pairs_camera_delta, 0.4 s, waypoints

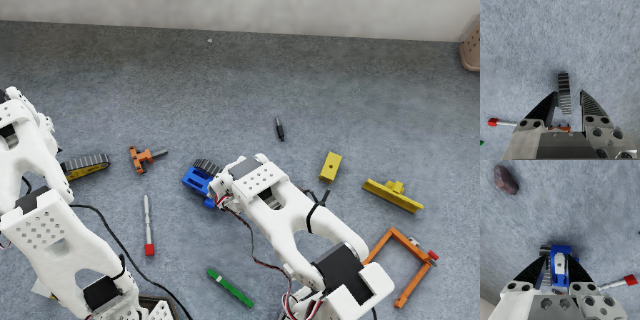R -21 56 538, -15 23 96, -53 80 -27, 14. L -270 -2 541, -2 41 91, -37 -85 37, 27. Camera 553, 3 -41 -91

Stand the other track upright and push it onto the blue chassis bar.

R: position x=+0 y=-1 z=+1 rotation rx=-0.1 ry=+0.1 rz=+0.3 grip=-14 | L: position x=+3 y=+7 z=+9 rotation rx=-0.7 ry=-0.5 rz=-2.2 grip=-1
